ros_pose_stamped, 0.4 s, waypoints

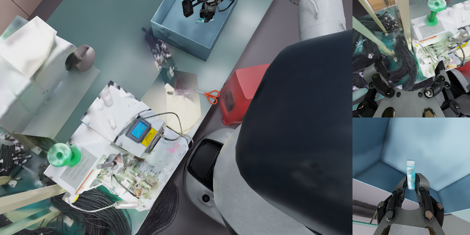R 428 -535 122, 3 9 -100, 61 -79 -5, 19. L 357 450 373, 76 -30 -57, -38 -92 -1, 121. Camera 227 76 975, 9 -15 -98, -86 -51 0
right_pose: {position: {x: 0.4282, y: -0.5354, z: 0.1222}, orientation: {x: -0.946, y: -0.321, z: -0.027, w: 0.036}}
right_gripper: {position: 0.0190}
left_pose: {position: {x: 0.3566, y: 0.4501, z: 0.3727}, orientation: {x: 0.870, y: -0.175, z: 0.454, w: 0.084}}
left_gripper: {position: 0.1206}

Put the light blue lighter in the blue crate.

right_pose: {position: {x: 0.4267, y: -0.5351, z: 0.0629}, orientation: {x: -0.945, y: -0.324, z: -0.022, w: 0.035}}
right_gripper: {position: 0.0056}
